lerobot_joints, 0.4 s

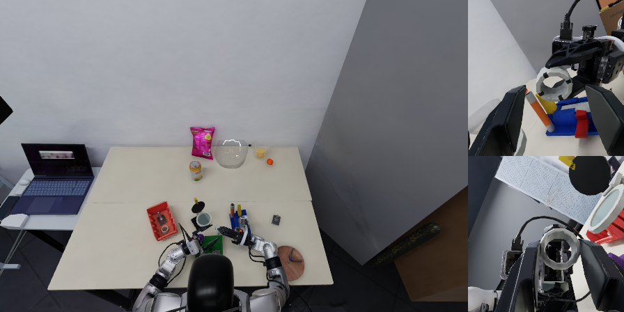R joints -29 -27 9 6 88 51 36, 291 -2 167, 28 92 27, 49 10 -86, 33. L joints -13 38 -21 -11 -16 -24 -28, 278 23 164, 44 -88 18, -74 -47 -47, 53. Camera -107 -39 1089, 65 -2 -76, -2 -100 2
{"right_j1.pos": -28.7, "right_j2.pos": -27.0, "right_j3.pos": 8.7, "right_j4.pos": 5.7, "right_j5.pos": 88.1, "right_j6.pos": 51.4, "right_j7.pos": 36.4, "right_grip.pos": 40, "left_j1.pos": -12.8, "left_j2.pos": 37.8, "left_j3.pos": -20.9, "left_j4.pos": -10.6, "left_j5.pos": -16.3, "left_j6.pos": -23.9, "left_j7.pos": -28.2, "left_grip.pos": 65}

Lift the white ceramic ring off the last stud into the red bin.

{"right_j1.pos": -28.7, "right_j2.pos": -26.9, "right_j3.pos": 8.7, "right_j4.pos": 5.7, "right_j5.pos": 88.1, "right_j6.pos": 51.4, "right_j7.pos": 36.4, "right_grip.pos": 0, "left_j1.pos": -15.8, "left_j2.pos": 35.9, "left_j3.pos": -22.6, "left_j4.pos": -10.5, "left_j5.pos": -14.3, "left_j6.pos": -20.4, "left_j7.pos": -26.5, "left_grip.pos": 65}
